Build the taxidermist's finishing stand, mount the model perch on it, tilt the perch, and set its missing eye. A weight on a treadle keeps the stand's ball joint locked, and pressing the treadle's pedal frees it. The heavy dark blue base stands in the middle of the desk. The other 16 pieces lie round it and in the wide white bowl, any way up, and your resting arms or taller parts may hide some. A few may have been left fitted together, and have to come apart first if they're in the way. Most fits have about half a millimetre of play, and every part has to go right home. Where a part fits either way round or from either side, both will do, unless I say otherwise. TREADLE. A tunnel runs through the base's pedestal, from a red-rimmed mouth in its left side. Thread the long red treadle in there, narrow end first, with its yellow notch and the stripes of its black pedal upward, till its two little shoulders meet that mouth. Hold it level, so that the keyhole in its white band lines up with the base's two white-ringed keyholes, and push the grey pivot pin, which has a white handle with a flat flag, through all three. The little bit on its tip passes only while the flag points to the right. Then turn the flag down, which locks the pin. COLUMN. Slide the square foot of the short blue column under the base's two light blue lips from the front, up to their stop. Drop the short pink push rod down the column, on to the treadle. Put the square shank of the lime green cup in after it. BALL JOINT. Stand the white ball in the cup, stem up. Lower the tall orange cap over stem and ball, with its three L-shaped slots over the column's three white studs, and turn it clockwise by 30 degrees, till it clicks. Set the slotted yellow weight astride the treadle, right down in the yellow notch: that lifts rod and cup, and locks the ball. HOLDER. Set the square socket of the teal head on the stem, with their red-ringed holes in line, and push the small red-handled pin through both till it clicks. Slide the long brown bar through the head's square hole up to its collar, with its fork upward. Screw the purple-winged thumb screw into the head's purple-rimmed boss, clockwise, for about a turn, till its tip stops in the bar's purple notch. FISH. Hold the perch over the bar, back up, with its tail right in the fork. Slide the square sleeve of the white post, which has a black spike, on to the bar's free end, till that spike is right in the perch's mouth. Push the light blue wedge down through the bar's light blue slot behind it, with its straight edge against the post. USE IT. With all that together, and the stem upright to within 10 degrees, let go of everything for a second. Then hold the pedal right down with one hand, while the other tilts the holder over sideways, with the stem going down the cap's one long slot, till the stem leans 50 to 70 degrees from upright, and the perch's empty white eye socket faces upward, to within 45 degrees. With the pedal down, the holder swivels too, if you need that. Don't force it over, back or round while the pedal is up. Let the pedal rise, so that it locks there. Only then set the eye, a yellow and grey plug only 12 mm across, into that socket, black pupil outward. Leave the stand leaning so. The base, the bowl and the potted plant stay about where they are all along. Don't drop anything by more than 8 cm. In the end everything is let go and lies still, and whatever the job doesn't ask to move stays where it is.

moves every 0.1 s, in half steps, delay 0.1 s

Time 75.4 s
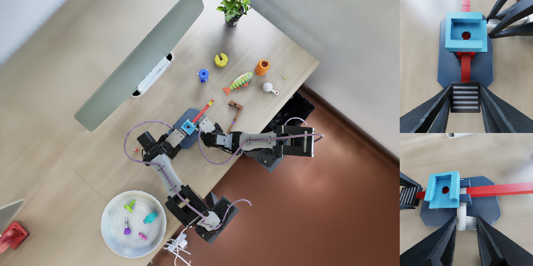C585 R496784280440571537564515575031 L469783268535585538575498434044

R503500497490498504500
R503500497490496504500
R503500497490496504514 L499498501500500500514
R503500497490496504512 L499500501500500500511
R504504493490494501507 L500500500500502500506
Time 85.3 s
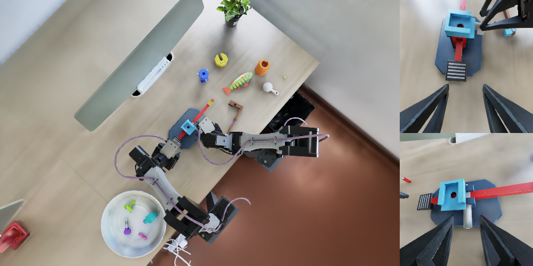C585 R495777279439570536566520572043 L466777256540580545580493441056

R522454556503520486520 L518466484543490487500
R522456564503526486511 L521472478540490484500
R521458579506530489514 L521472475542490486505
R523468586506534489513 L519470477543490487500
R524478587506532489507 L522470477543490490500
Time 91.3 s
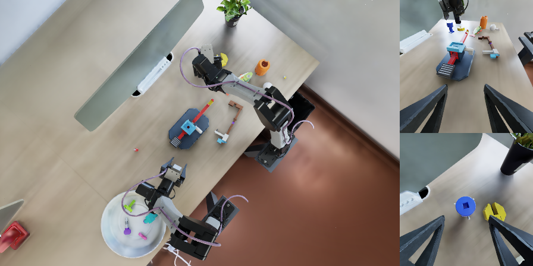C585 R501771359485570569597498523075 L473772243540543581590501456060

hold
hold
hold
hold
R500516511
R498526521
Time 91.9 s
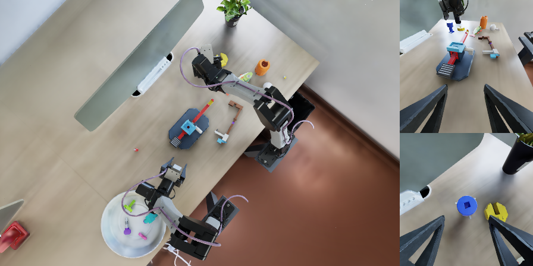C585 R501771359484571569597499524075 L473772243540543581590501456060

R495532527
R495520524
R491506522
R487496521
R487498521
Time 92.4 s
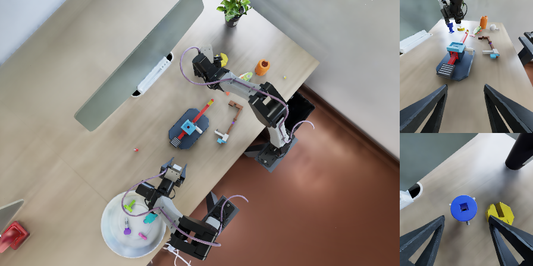C585 R501778362485572568597498523075 L473772243540543581590501456060

R489502521
R492504518
R492504518
R491502517
R493496512
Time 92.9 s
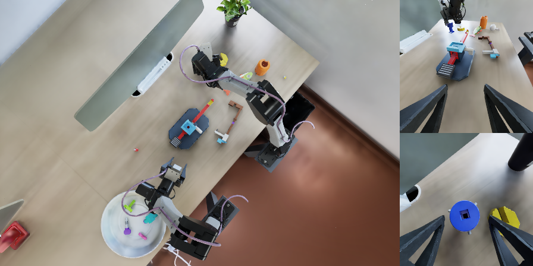C585 R500781366485572568597499523075 L473772243540543581590501456060

R494494508
R494490505
R494490505
R494490505
R494492505
R496494504
hold
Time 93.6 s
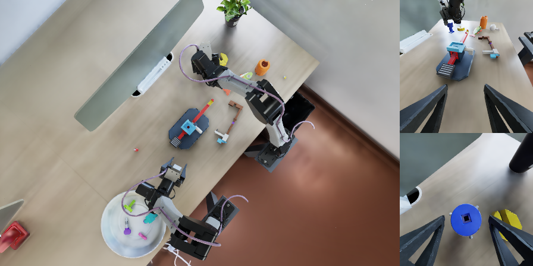C585 R499780367484571569597499523075 L473772243540543581590501456060

hold
hold
R500500500499500499460
R500500500499500499460
R501500499499500499460
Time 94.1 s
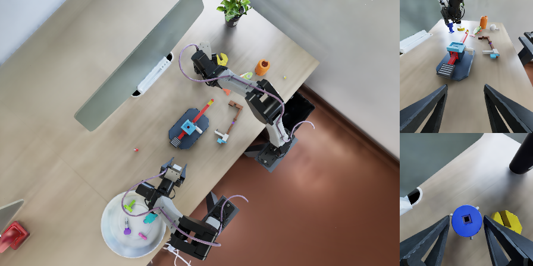C585 R499780367484571569597499524053 L473772243540543581590501456060

R503502497499500499460
R503502497499500499460
R503502497499500499460
R503502497
R503502497
R503502497
R503502497
R503500497
R503502497
R503502497
R503502497
R503502497
R503500497
R503500497
R503502497
R503502497
R503500497
R503502497
R503502497
hold
hold
R503502497
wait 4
R499480499
R497460497
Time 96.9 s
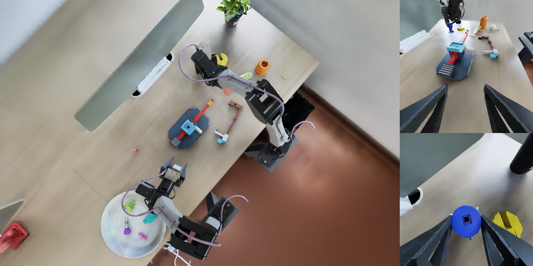C585 R499780367484571569597499524048 L473772243540543581590501456060

R481436471501496501490
R464418446501494504490
R451410433505494509490
R437408424509492513490
R440416427512494516490
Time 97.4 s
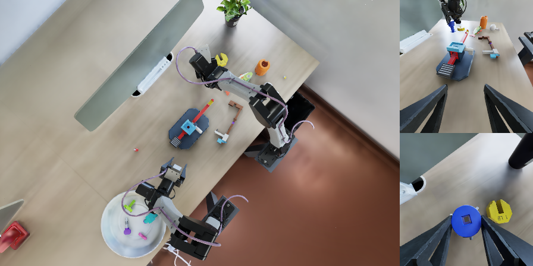C585 R498775357486577563596495528048 L473772243540543581590501456060

R462438459511500515490
R473448459511502512490
R472450452511502512490
R468444437512500513490
R463442452512500516490
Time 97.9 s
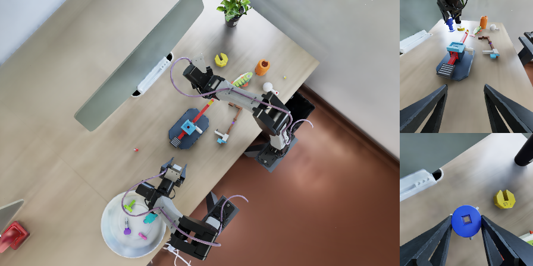C585 R494770344483578561594495533048 L473772243540543581590501456060

R465440451514500517490
R473442451512502516490
R478444436511500515490
R475448452512500516490
R475448447512500516490
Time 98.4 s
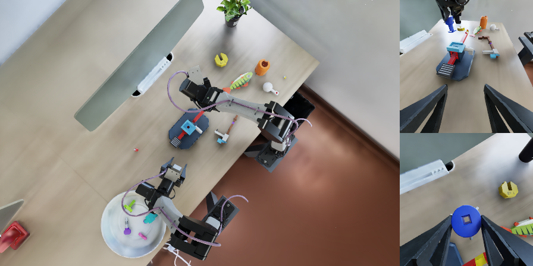C585 R490765328479578559592495539048 L473772243540543581590501456060

R482450446512500516490
R485448432511500515490
R480450450511500517490
R483448450511500517490
R491454446511502517490
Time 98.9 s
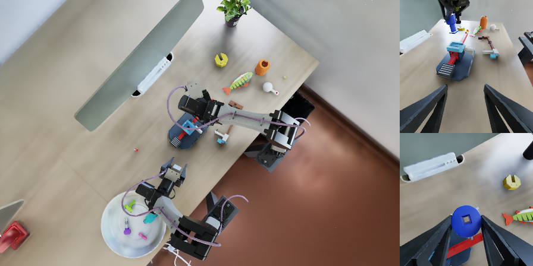C585 R490762315476578558590495543048 L473772243540543581590501456060

R497454432511500515490
R488456446509500516490
R492456447511500517490
R499460446511500517490
R506460434511498515490
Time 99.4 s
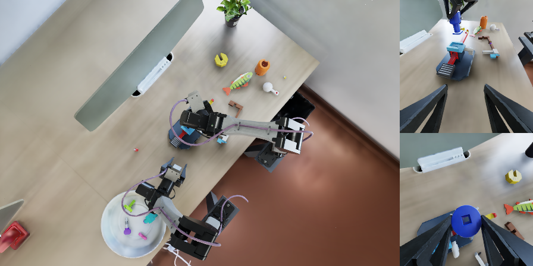C585 R492760303474577558588495547048 L473772243540543581590501456060

R503460421511496517490
R503462421509496519490
R503468442508500517490
R502478443508500517490
R501484442509500519490
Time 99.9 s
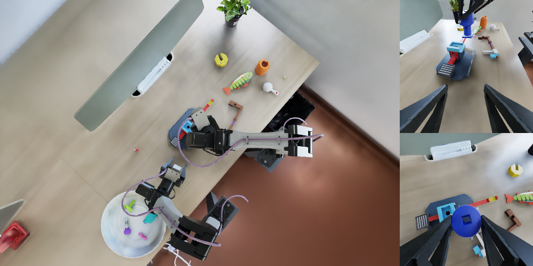C585 R496757285469576557584494554048 L473772243540543581590501456060

R497486456509500519490
R490492460509500519490
R483494470508504520490
R478492474508504520490
R471494472506502521490
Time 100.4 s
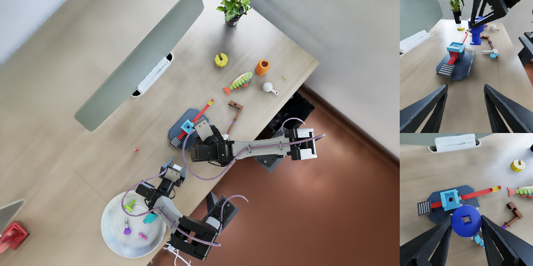C585 R499760277468576557582493557048 L473772243540543581590501456060

R468498478506502521490
R467504482508502520490
R467502485506502519490
R463496496506504519490
R462492506506504519490
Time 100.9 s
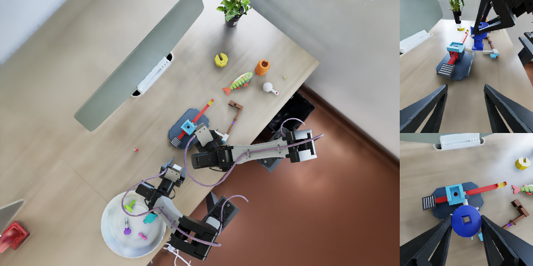C585 R498763272465575556581494558048 L473772243540543581590501456060

R459490511505504517490
R457490516507504516490
R456488514507504516490
R457484513507504516490
R459480509505504517490
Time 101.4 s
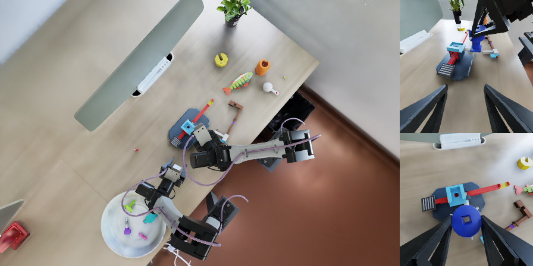C585 R497764273465575557581493558048 L473772243540543581590501456060

R459476506505502520490
R459474506505502520490
R459474506505502520490
R462476506505502517490
R466478505505504517490
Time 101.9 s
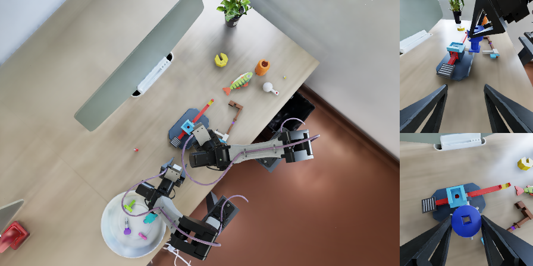C585 R496764273464574557581495558048 L473772243540543581590501456060

R474484505504502513490
R486490502503502509490
R493496501
hold
hold
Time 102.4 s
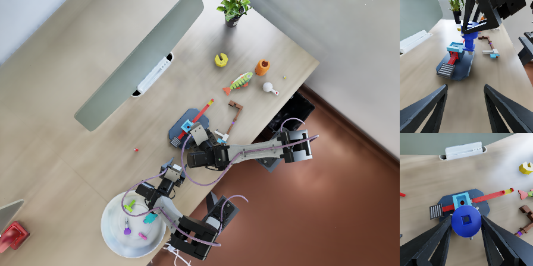C585 R492762274460570559582499557048 L473772243540543581590501456060

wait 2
R500502500
R498504504
R496506507
R493506507
R491508505
R490506504
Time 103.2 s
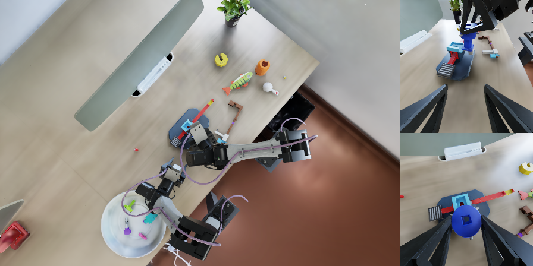C585 R491762275461570560583498556048 L473772243540543581590501456060

R493504501
R494502500
R496502498
R497502497
hold
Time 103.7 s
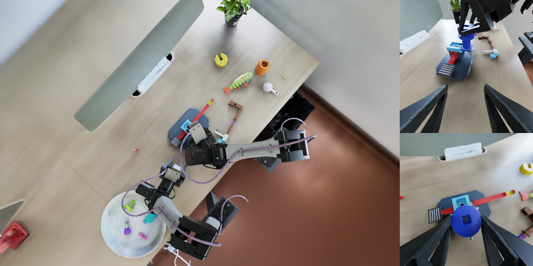C585 R490763276461570560583499556048 L473772243540543581590501456060

hold
hold
hold
hold
hold
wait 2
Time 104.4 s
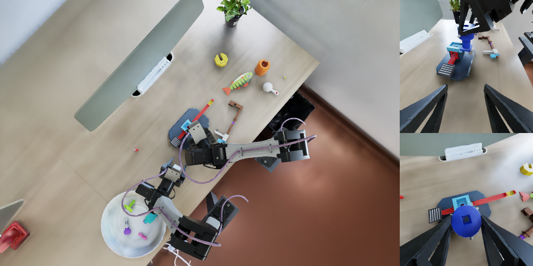C585 R490763276460570560582498557048 L473772243540543581590501456060

R499502499
hold
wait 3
R497500503
R496500504500502503490
R496500504
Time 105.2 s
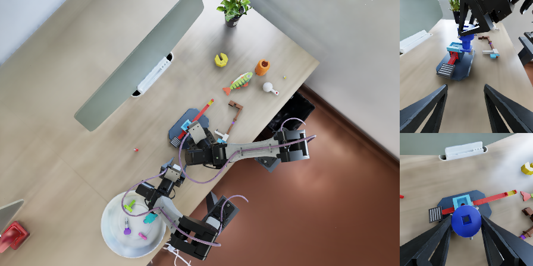C585 R490763276460570559582499557048 L473772243540543581590501456060

hold
hold
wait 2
R498500504500500500490
R494500508499498499490
R490500510
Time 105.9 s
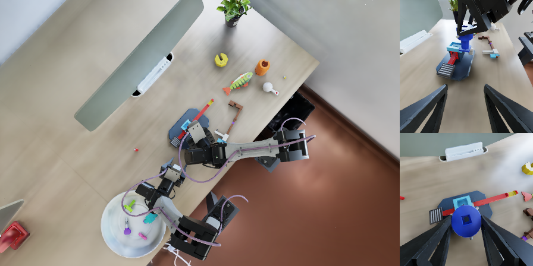C585 R489763276460570559583500556048 L473772243540543581590501456060

R487500509
R488500508
R490500510
R490500510
R490500510
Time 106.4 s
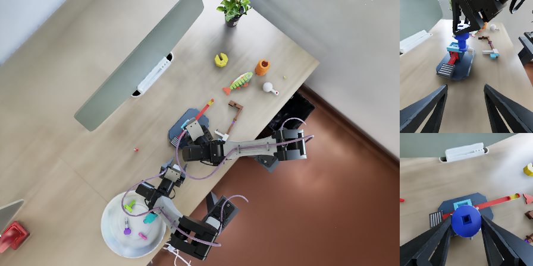C585 R487763278460570558582500557048 L473772243540543581590501456060

R487500509
R488500508
R488502511
R490500510
R488500511
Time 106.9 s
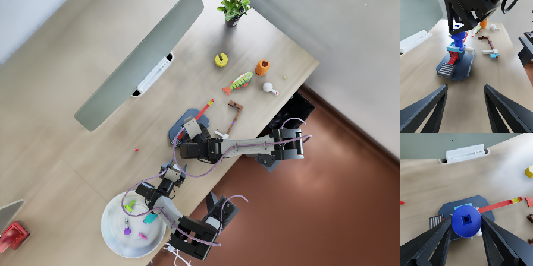C585 R485763280460571558582500557048 L473772243540543581590501456060

R488500511
R487500512
R487498512501500499490
R491498508
R496498504
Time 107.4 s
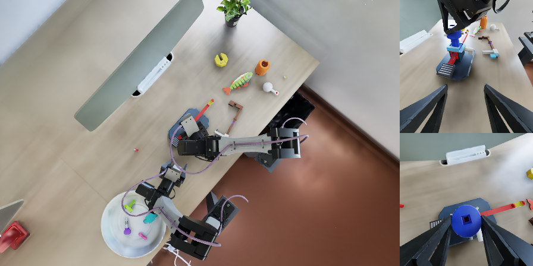C585 R482763282460571558582500557048 L473772243540543581590501456060

R496500504
R496498504
R497498503
R497498503
R497498503
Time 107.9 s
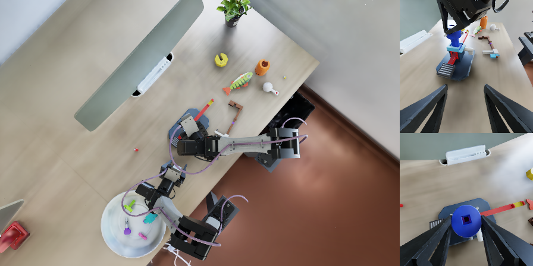C585 R482763282461571558582499557048 L473772243540543581590501456060

R497498503
R497500503
R497498503
R497498503501500501525
R497498503501500501525
R497500503501500501522
R506502497
R510504493
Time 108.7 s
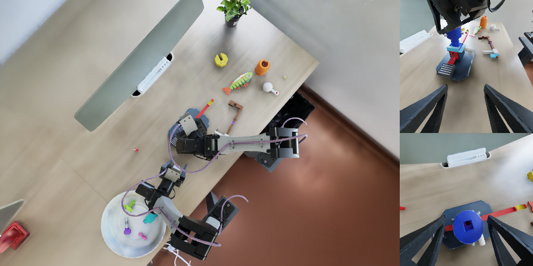C585 R481762284459570559582501557071 L473772243540543581590501456060

R510506493
R510506496
R511506498
R511506498
R510504499
R509504497
R506502497
R504502499
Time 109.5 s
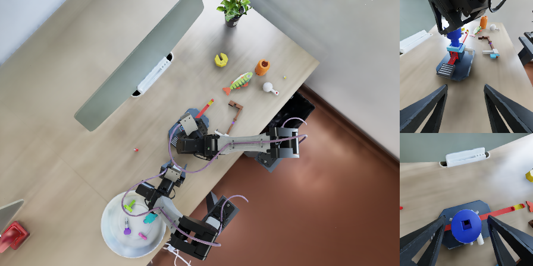C585 R481763284460570559583499556071 L473772243540543581590501456060

hold
hold
hold
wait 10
R509480483 L482504487490492498500
R518464467499498499500 L465508475480486497500
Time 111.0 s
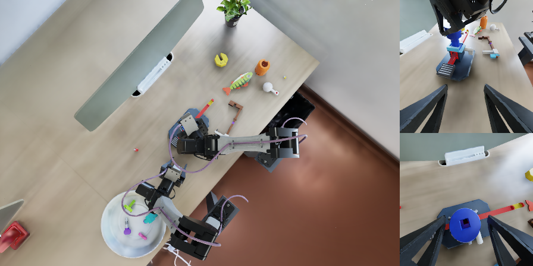C585 R482763283461571559583499556071 L473772243539543581590501456060

R524460472493488487500 L445512459468478495494
R526462490491480476500 L434512450459472494494
R520472506487472468500 L436514440455470493486
R518484511483466464500 L443516430452470490489
R518494511479460462500 L449512422451470488490
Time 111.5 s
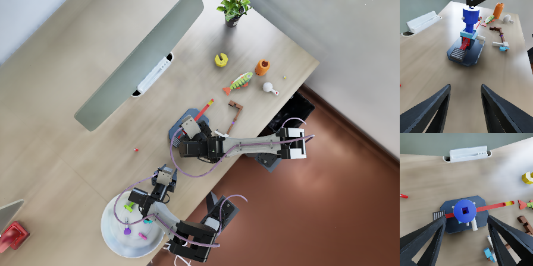C585 R486756280462575553577494564071 L462774235528556578595493470047

R518496505476456462500 L450508418451470488495
R518498502474452467500 L456506415451470486500
R517500501473448471500 L461504411451470486500
R520504501473446474500 L463502408452468484500
R518504499471446478500 L466502405451468483500
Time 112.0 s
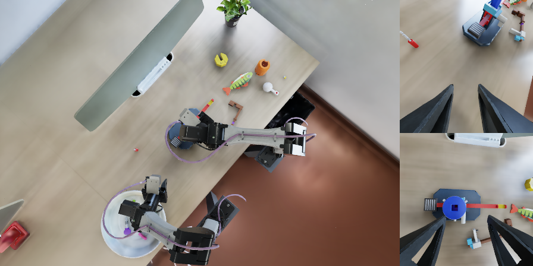C585 R490756284469588536560489580071 L452775221518574565598483493040

R517500498469444485500 L469502406451468483500
R514500498468442489500 L469502406451468480500
R514498498466442496494 L471504404451468480500
R511496495466442502494 L472508403451468477500
R510492493466442507494 L472512403451466477500
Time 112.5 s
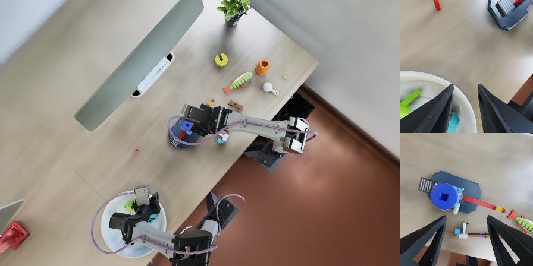C585 R495759288473595513535497594067 L443773204511588546596479518040

R510490493467440512500 L474512404453466476500
R510488493468440519500 L472512403453466479500
R509486495470442523500 L469510403453466479500
R509484492469444529500 L469510403453466481500
R509486489469444532500 L468510404453464481500
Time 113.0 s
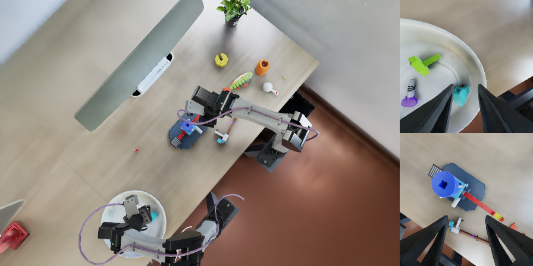C585 R499758292465593488504514599064 L434774186511597523587479545040

R510486488470446536500 L471510401451464483500
R510486488473448539500 L472510400451464483500
R509484486474452543500 L475510397450464484500
R505484487477456546500 L478510397451464486500
R500484486480466538500 L491510420462474486500
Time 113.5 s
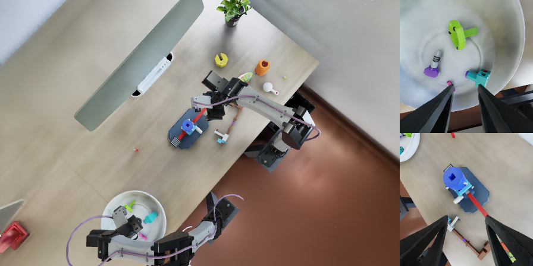C585 R502757294455584471479522595064 L426774172513599502575489565040

R496484487483470538500 L499522432469478488500
R493484487485474536500 L506530442473482489500
R496486490485478533500 L505536446476484489500
R496488493486482532500 L503536451479488492500
R493488493486486526500 L500530462483492494500
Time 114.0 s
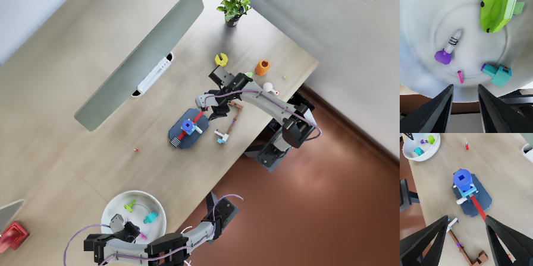C585 R503756295446574460462521590064 L425778162518598489566496575040

R496490496488484534500 L501522472487494495500
R497490500487480545500 L503518480490496495500
R503492503488478552500 L505516482492496494500
R501490504490478556500 L506516483492498494500
R497486500491482549500 L506516483493498493500
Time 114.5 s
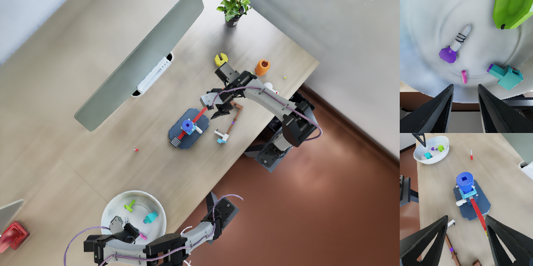C585 R505756296438565455453515587064 L424778160517598487565499576040

R496486498493484548500 L506514486495498494500
R499486501493486548500 L505510490
R500488503491488546500 L502502496
R499486501490490536500
R494488497489492527500
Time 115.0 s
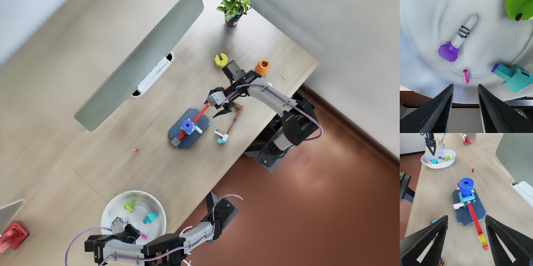C585 R506756298429551452445501583064 L425780158520597484564499577040

R493490496487494518500
R495492494485496514500
R496494496485498511500
R496496496484498509500
R497496497486498508500
